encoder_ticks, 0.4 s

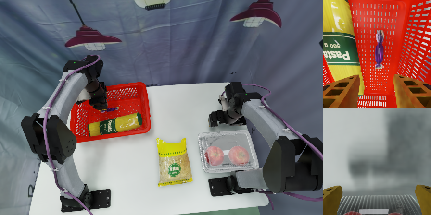R joints -2 90 57 -55 0 0, 264 -319 58, 3 -1 -100, -4 -100 1, 92. L joints -11 124 112 -80 0 -107, 403 229 106, -3 1 -100, 99 11 -3, 41. Camera 32 -19 803, 42 -3 -91, -9 -100 -1
2025,3071,2697,1418,2050,2052,92,1919,3455,3323,1136,2048,826,41

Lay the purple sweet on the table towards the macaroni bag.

2027,3131,2863,1291,2049,2054,92,1913,3465,3193,1291,2049,834,44
